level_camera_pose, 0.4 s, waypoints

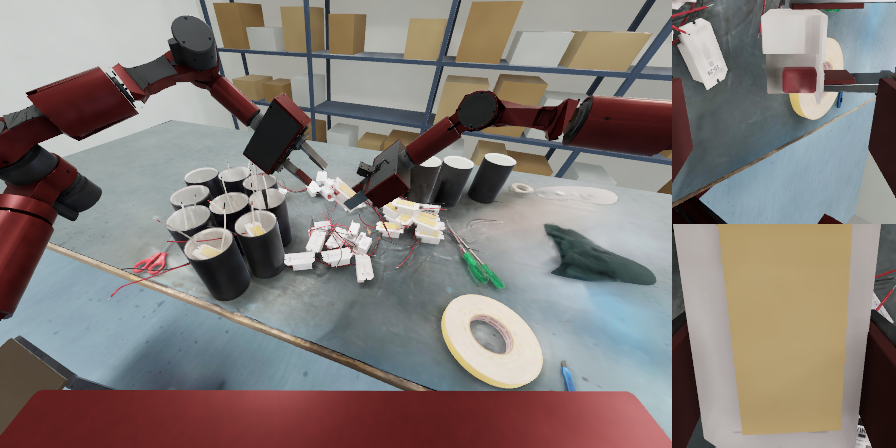R 43 321 453, -66 73 16, 23 0 97, 42. L -50 263 473, 74 64 -20, 62 -76 -17, 55. Base. Head 0 42. Camera 548, 0 67 74, 100 -1 0
R511580363434573516523500597042 L487566368574564480562424483055 B500500500 E500500

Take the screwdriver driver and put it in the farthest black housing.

R507579363433572519527500596000 L487566368574564480562424483054 E500499
